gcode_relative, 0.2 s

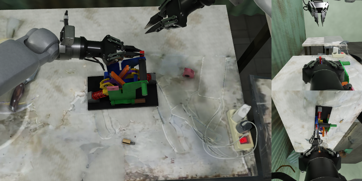R 543 -60 336, -5 69 -73, -99 -10 -3, 14. L 546 -43 200, 1 -97 -25, -100 0 -2, 9. Camera 119 -7 996, 35 -2 -94, -5 -100 0

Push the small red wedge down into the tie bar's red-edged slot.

T1 G91 G1 X0.0 Y0.0 Z0.0 A0.0 B0.0 C0.0 S12.5
T2 G91 G1 X0.4 Y-0.5 Z-3.8 A0.0 B0.0 C0.0 S0.0
